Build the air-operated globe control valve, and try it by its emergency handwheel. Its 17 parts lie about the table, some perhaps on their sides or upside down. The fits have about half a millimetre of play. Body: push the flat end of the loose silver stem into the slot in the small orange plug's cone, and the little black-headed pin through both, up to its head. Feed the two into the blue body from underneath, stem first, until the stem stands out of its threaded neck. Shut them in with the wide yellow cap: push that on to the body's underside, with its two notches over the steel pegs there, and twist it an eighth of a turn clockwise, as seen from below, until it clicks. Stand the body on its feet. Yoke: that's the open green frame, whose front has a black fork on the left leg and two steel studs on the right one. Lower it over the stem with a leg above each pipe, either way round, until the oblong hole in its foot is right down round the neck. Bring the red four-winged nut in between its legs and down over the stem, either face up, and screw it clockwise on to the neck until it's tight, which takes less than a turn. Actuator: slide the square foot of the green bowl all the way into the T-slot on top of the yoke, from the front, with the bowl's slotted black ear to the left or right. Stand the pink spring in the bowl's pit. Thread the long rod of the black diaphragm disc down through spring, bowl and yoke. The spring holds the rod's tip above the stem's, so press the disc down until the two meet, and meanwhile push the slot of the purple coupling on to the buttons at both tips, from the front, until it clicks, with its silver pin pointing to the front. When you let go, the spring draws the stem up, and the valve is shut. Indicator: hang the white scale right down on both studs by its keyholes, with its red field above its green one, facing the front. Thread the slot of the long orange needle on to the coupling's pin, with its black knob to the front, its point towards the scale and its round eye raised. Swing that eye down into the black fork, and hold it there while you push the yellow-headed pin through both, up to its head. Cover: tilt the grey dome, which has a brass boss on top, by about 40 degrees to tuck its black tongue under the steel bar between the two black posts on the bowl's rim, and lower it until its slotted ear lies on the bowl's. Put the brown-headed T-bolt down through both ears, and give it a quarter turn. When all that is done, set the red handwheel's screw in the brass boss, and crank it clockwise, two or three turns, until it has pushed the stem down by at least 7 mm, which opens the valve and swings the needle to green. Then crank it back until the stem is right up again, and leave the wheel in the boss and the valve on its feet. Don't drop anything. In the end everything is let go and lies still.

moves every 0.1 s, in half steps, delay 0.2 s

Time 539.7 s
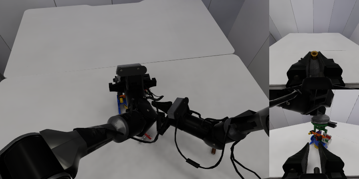C553 R513639339419520555557500582026 L495617361484526595599500516020

L496492498500494478490
L496494498502496480490
L498494500504496482490
L500492500504498484490
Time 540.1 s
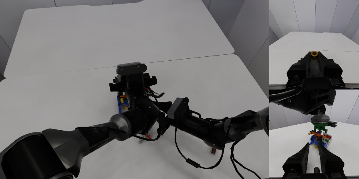C553 R513639339419520555557500582026 L495617361481528594598498520020

L500492500504498484490
L500494500504498484490
L500492500504498484490
L500494500503498486490
L502494500501500490490
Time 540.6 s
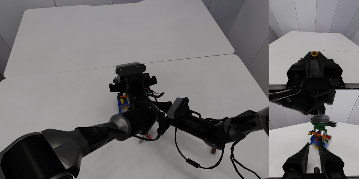C553 R513639339419520555557500582026 L495617361481528594598496521020

L502494500
L502496500
L502496500
hold
